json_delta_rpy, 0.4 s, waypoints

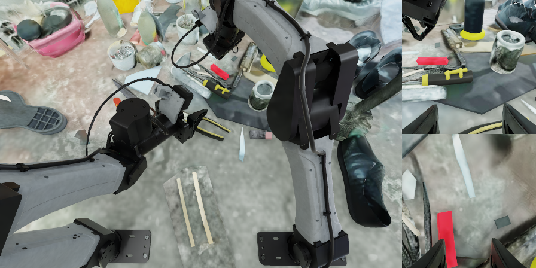R 548 -47 87, 42 5 -90, 62 -75 25, 38. L 327 25 111, 69 -67 -27, -69 -73 6, 54. Camera 56 4 551, 40 1 -92, 1 -100 -1

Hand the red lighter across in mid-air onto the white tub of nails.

{"right": {"position": {"x": 3.4, "y": 9.0, "z": 0.1}, "rotation": {"roll": 0.1, "pitch": -0.4, "yaw": 3.2}}, "left": {"position": {"x": -0.2, "y": 1.6, "z": -7.9}, "rotation": {"roll": 2.2, "pitch": -1.5, "yaw": -1.6}, "grip": 0.56}}
